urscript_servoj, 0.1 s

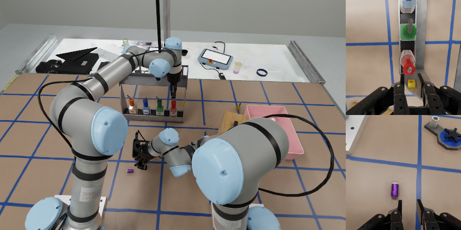R joints 124 -70 130 -171 -63 301, 287 126 54, -1 55 -83, 99 11 6, 28. L joints -114 -125 -61 -84 89 -113, 621 -50 220, -1 -1 -100, 100 -2 -1, 26. Camera -110 -63 949, 63 1 -78, 4 -100 1
servoj([2.1614, -1.2135, 2.2726, -2.9865, -1.1033, 5.2507]) # right
rq_move(173) # right
servoj([-1.9892, -2.1858, -1.0592, -1.4593, 1.5490, -1.9746]) # left
rq_move(182) # left

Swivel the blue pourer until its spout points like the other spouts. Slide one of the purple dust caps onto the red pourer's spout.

servoj([2.2023, -1.1878, 2.2935, -3.0446, -1.0743, 5.3550]) # right
rq_move(174) # right
rq_move(181) # left
